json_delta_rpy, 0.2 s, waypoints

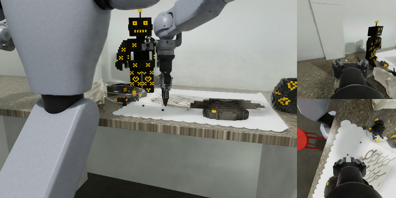R 270 -264 36, 0 0 -100, 93 37 0, 25. L 416 330 221, 92 -26 -29, -27 -96 -1, 90. Camera -607 -448 270, 93 27 -24, 28 -96 0

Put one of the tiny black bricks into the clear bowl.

{"right": {"position": {"x": -0.7, "y": 1.5, "z": -3.8}, "rotation": {"roll": -0.3, "pitch": -0.2, "yaw": -9.2}, "grip": 0.26}}
